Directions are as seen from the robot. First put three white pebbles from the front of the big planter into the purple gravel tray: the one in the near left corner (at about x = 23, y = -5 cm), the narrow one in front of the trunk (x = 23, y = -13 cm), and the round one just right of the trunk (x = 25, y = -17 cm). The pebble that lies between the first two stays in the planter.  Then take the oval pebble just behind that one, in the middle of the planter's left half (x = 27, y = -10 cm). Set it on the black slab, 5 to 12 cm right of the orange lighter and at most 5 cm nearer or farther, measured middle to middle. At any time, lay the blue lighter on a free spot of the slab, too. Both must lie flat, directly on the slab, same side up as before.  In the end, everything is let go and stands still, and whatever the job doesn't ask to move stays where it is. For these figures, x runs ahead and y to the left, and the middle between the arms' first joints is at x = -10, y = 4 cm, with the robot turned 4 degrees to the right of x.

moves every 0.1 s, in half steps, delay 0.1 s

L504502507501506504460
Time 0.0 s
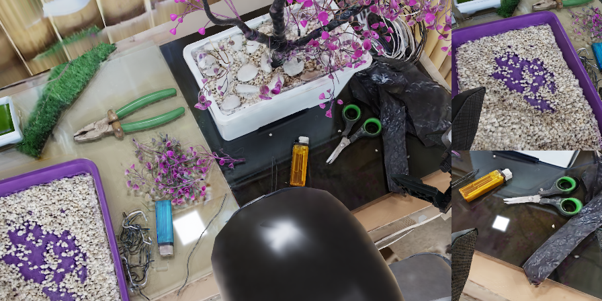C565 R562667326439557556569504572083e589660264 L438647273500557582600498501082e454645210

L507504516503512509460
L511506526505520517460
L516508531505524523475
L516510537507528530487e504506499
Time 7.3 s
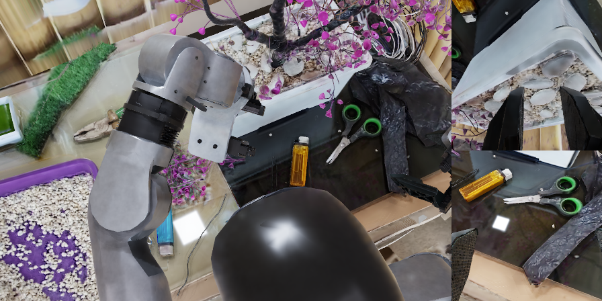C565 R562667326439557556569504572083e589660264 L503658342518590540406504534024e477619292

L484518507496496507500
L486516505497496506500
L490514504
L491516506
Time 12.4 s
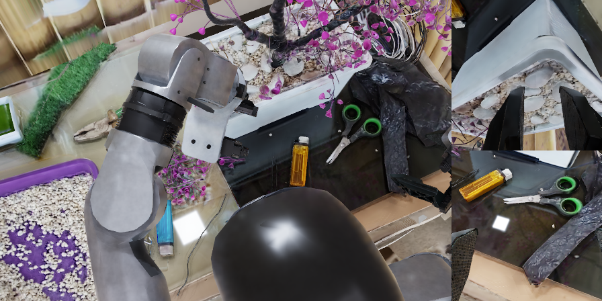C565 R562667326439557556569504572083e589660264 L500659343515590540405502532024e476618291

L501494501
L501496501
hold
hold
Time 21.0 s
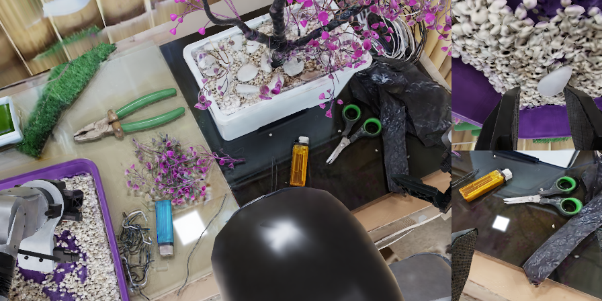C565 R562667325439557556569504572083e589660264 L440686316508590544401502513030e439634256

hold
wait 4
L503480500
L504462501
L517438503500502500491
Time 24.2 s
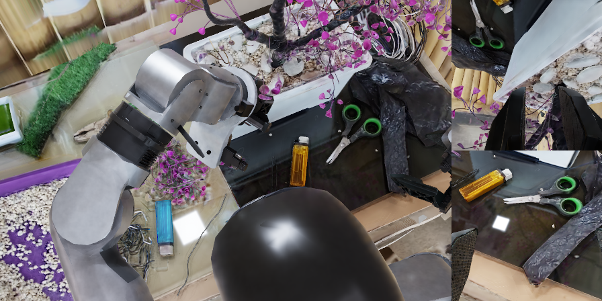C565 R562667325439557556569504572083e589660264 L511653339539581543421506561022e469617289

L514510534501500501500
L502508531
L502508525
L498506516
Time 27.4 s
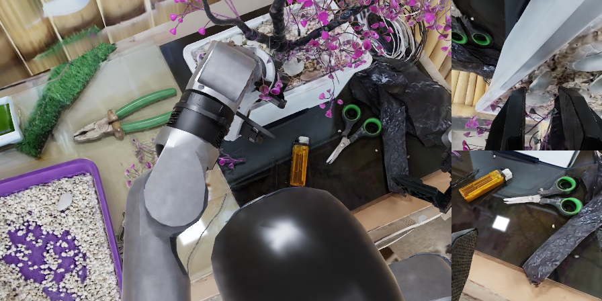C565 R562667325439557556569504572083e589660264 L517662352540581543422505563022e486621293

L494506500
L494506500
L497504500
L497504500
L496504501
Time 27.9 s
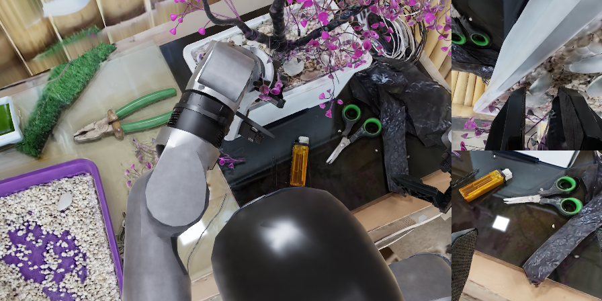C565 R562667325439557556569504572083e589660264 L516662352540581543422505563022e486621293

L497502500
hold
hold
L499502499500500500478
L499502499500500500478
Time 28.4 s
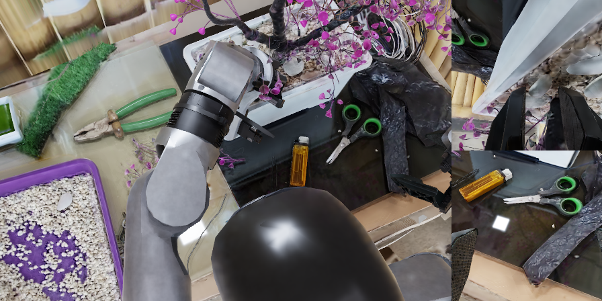C565 R562667325439557556569504572083e589660264 L516662353540581543422506562014e486621293

L503502497500502500487
L504500499499502499487
L504500499499502499487
hold
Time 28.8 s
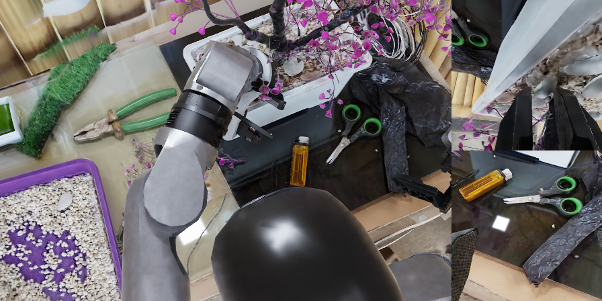C565 R562667325439557556569504572083e589660264 L516662353540581542423506563014e486621293

hold
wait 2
L494488497
L492474491
L486460469500496500490
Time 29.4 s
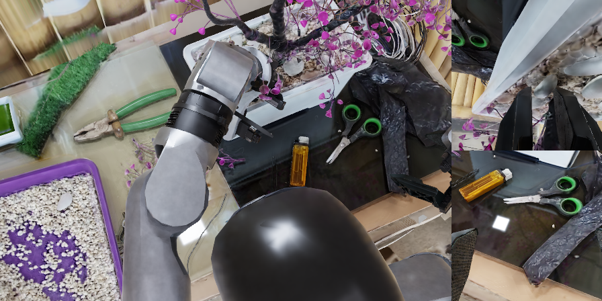C565 R562667325439557556569504572083e589660264 L515662352539582542422505563014e485621293

L485450447501492499490
L491458425499490496490
L500470414496490496490
L500470411497490494490
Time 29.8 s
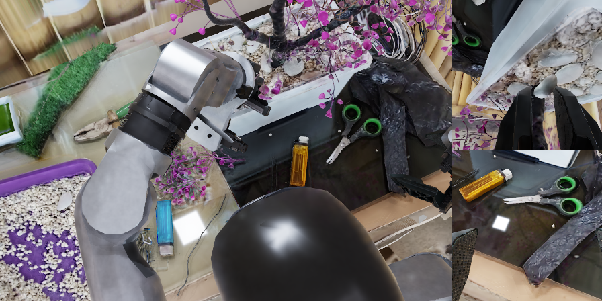C565 R562667325439557556569504572083e589660264 L507655343531583547415502553014e471617289

L483474428499490496490
L466484444499492493490
L450492460499490493490
L468492473500494494490
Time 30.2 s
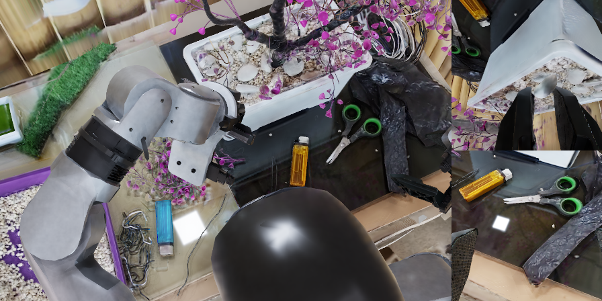C565 R562667325439557556569504572083e589660264 L499653334527583548411502546014e460619285

L469494474500496494490
L458498474500494494490
L440500469500490494490
L466496477501496496490
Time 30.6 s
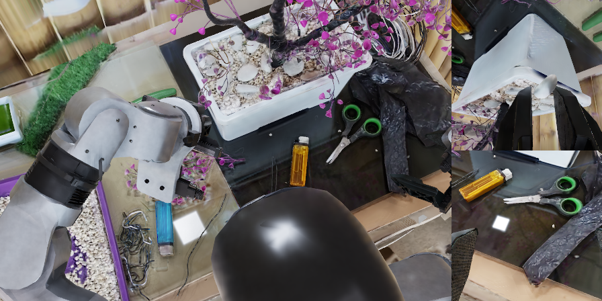C565 R562667325439557556569504572083e589660264 L488654330523584549408502539014e452620279

L466502477501498496490
L457506475501496496490
L441510471504492496490
L465502481504496496490
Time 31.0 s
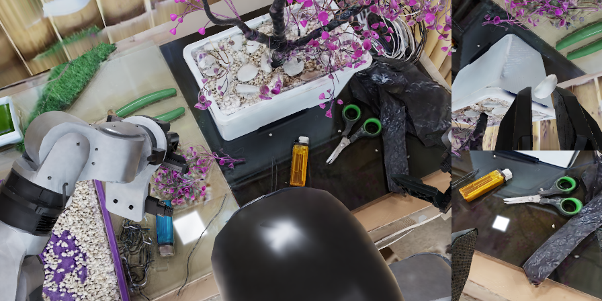C565 R562667325439557556569504572083e589660264 L478657325520585549406503533014e446622272

L466506480506498497490
L457510478504496499490
L442518472504492499490
L465506484506498497490
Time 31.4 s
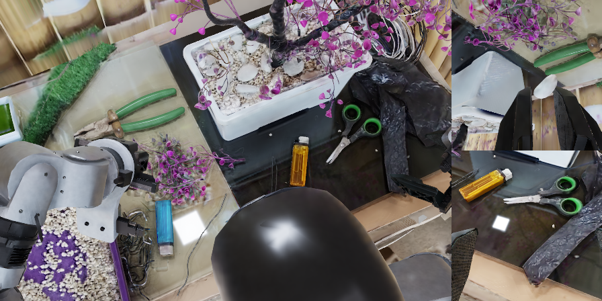C565 R562667325439557556569504572083e589660264 L468661320517585550404503528014e442626264

L462506484507498499490
L454510481507496499490
L438516474506492500490
L462506487506496500490e495496460
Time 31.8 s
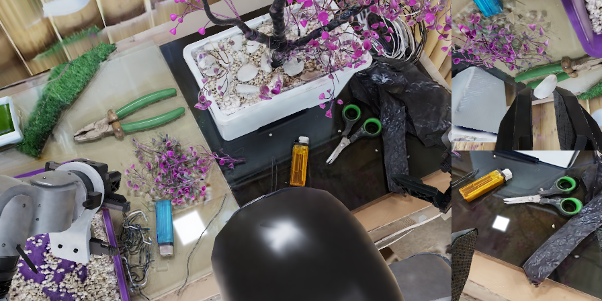C565 R562667325439557556569504572083e589660264 L459666315516586549403504524014e439628256

L459506489508496500490e498494460
L454518484507496499490
L444528476503494500490
L455524488507498502490
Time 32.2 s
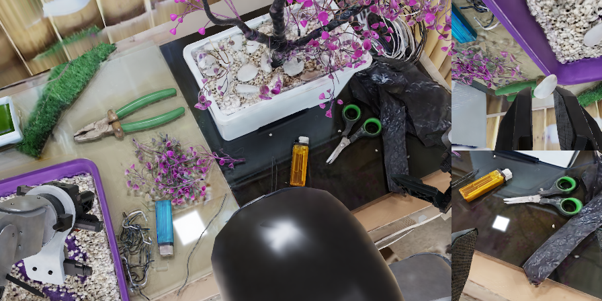C565 R562667325439557556569504572083e589660264 L448672309513586550402504518014e439629247

L462528492508498500490
L476524498507500502490
L486522503507500502490
L493522504506502500490
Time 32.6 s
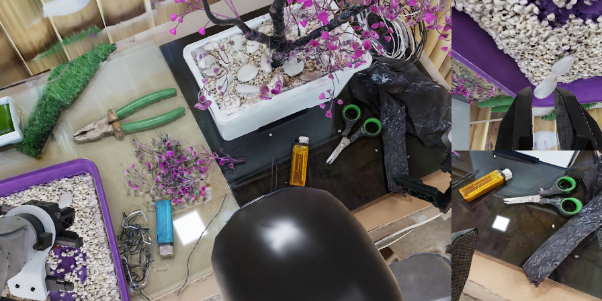C565 R562667325439557556569504572083e589660264 L442677307511585551401504516014e439629243

L494524503
L493516504
L496508504
L497506506
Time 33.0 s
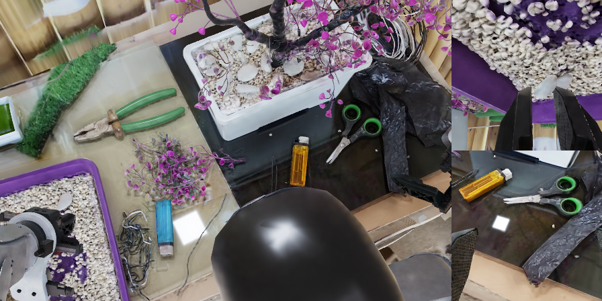C565 R562667325439557556569504572083e589660264 L441682306512585551401504517014e439630242

L497506506
L499506504
L499506504
L497506506
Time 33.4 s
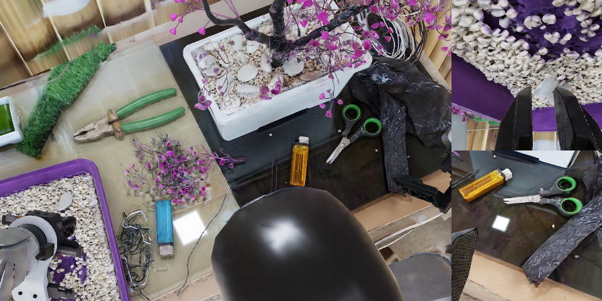C565 R562667325439557556569504572083e589660264 L441685306512585551401504517014e439631242

L497506506
L498502507
L500498506
L500494506
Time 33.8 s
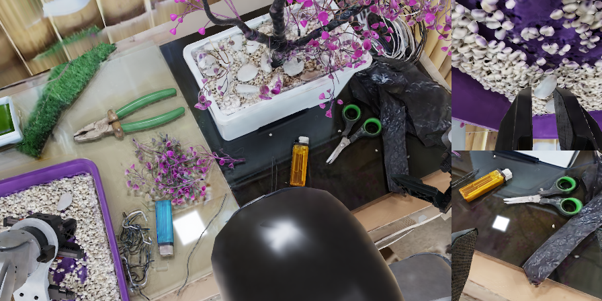C565 R562667325439557556569504572083e589660264 L441687306512585551402504517014e439631242

L500494506
L500494506
L500494506504498499514
L500492506504498499511
L500492506503500500508
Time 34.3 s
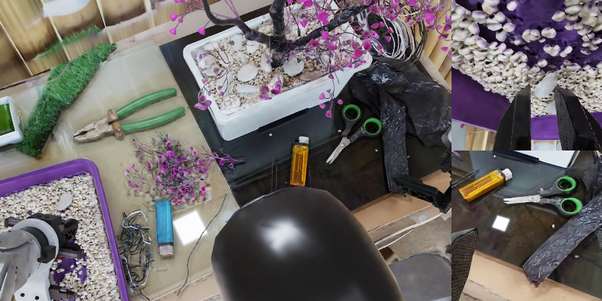C565 R562667325439557556569504572083e589660264 L441687306512585552402504517019e439632242

L500496503
hold
hold
hold
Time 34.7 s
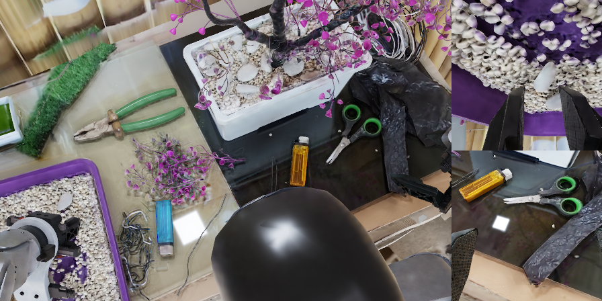C565 R562667325439557556569504572083e589660264 L441686307512584552402504517024e439631242

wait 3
L503478500
L506456503
L522428509501498499515
L537416512500496497515
L555430516500496497508
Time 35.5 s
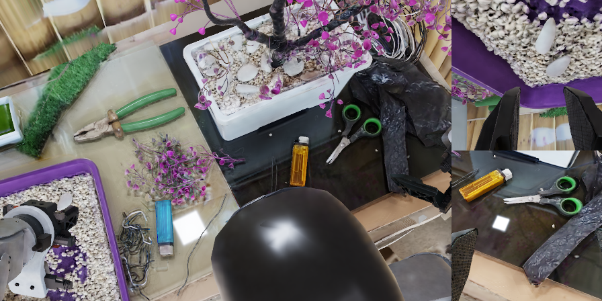C565 R562667325439557556569504572083e589660264 L442676309511583555401502516034e439629243

L568454518499496496500
L569466519499494496500
L551478512499496496500
L549480514499494496500
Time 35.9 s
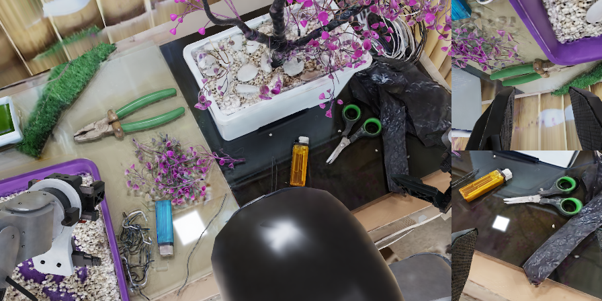C565 R562667325439557556569504572083e589660264 L453666314510582557401502514038e439628250

L555482519500492497500
L572474528501494496500
L551486515499494496500
L554486515499494496500
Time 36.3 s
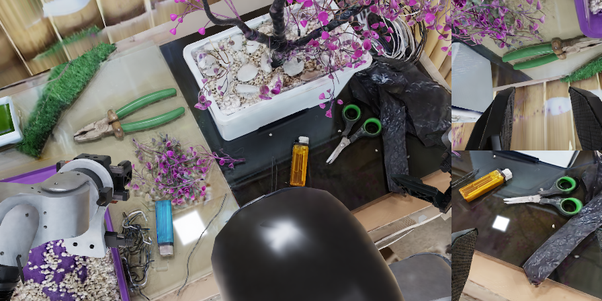C565 R562667325439557556569504572083e589660264 L462661318508580559401502511038e439627256

L558482519500494497500
L573476527501494496500
L548486518497494497500
L548490518497492497500e518502547
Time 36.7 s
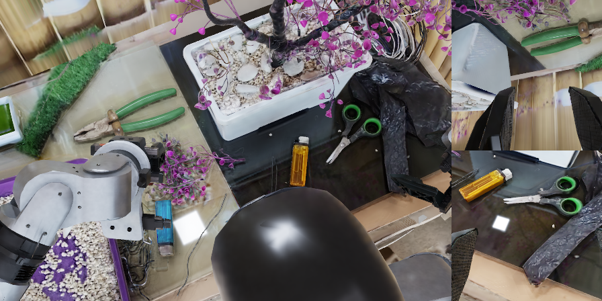C565 R562667325439557556569504572083e589660264 L473656323507579561400502508038e442626264

L556488524501492499500e525502554
L572480531504490496500
L546482522504490499500
L548492521501490499500
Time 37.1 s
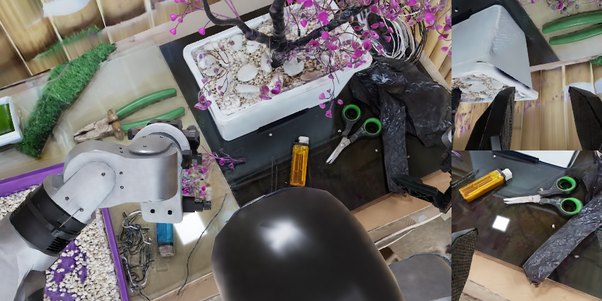C565 R562667325439557556569504572083e589660264 L483654327506577563400503505038e447626274

L553494526503490500500
L570492532504490499500
L541494525504488501500
L542494526506488500500e541472525
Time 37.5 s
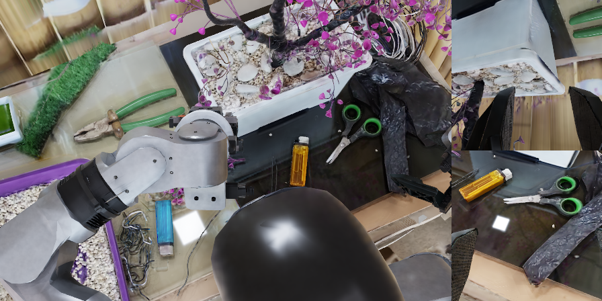C565 R562667325439557556569504572083e589660264 L495652331504577564400504502038e454624282

L552496531507488502500e552468528
L569500534506488500500
L543506528503488500500
L536500535506488500500
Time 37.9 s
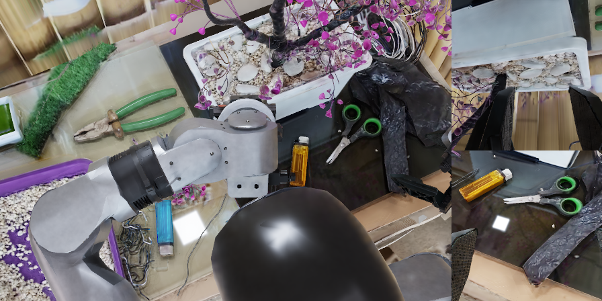C565 R562667325439557556569504572083e589660264 L507652336501575566400504497038e465620288

L545500543507490502500
L556502549507490502500e575484520
L532500542507490502500e554482509
L515504541504490501500
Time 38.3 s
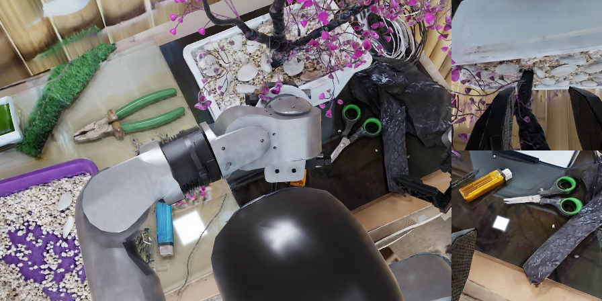C565 R562667325439557556569504572083e589660264 L516652342498573569400503494038e474620292

L512512538
L514512537
L508506534
L504504530
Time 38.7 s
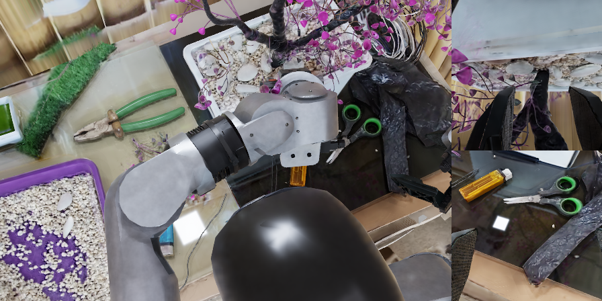C565 R562667325439557556569504572083e589660264 L520655347497573568400504491038e482620293

L498500521
L495500518
L498500516
L500500517
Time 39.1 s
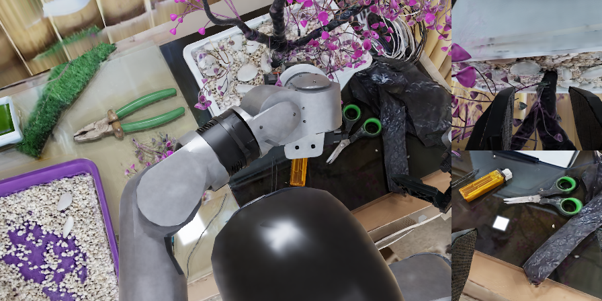C565 R562667325439557556569504572083e589660264 L521656350497573568401505490038e485620293

L498500518
L497500517
L495500518
L494498514
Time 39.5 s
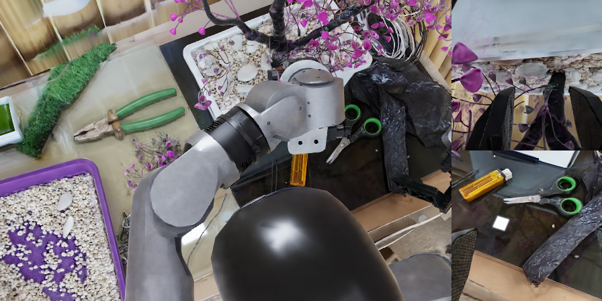C565 R562667325439557556569504572083e589660264 L522657352497573568401505491038e488621293

L493496510
L493496507
L494496506
L494496506
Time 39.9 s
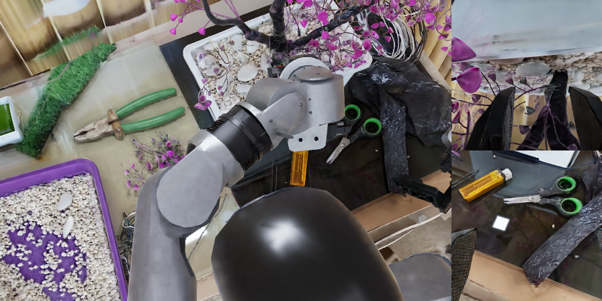C565 R562667325439557556569504572083e589660264 L522657353497573568401504490038e489621293

L496496501
L499498501
hold
hold
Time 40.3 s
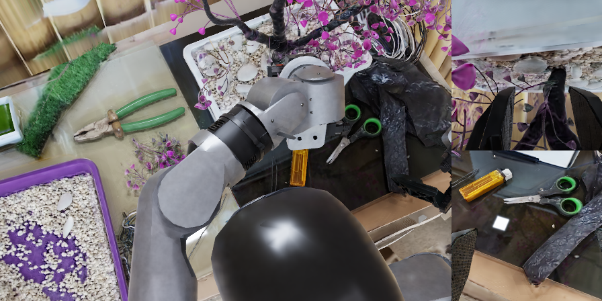C565 R562667325439557556569504572083e589660264 L522656354496572569401503490038e490621293

L503506506503494500500
L505512514507488502500
L507518518510484502500
L501518521508482500500
L497514520508484500500
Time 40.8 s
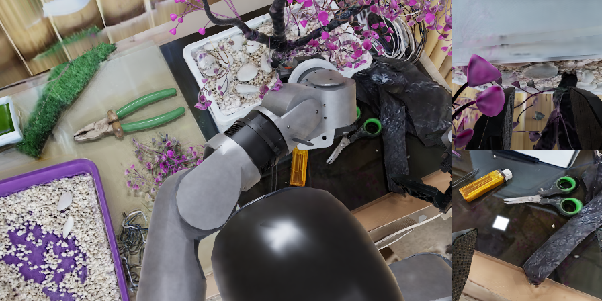C565 R562667325439557556569504572083e589660264 L524659355492569571401503486038e494623293

L494512517506488500500
L491512514504492499500
L493512513501494499500
L494510508
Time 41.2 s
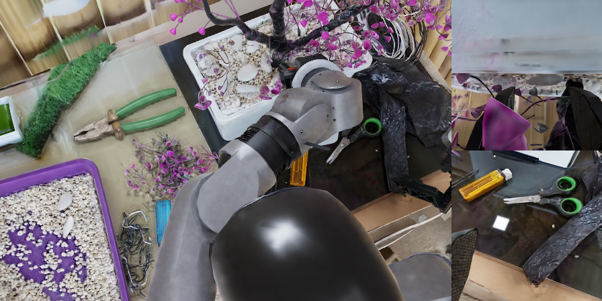C565 R562667325439557556569504572083e589660264 L524661358487567573402504480038e498626292

L494512508
L493512510
L494514508
L491510506
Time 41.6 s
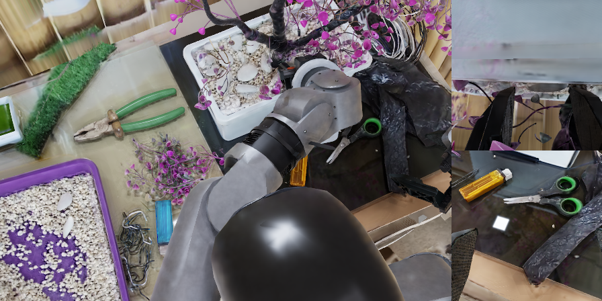C565 R562667325439557556569504572083e589660264 L524662359487567573402504479038e500627292

L491508503
L494506500
L496506501
L497506500
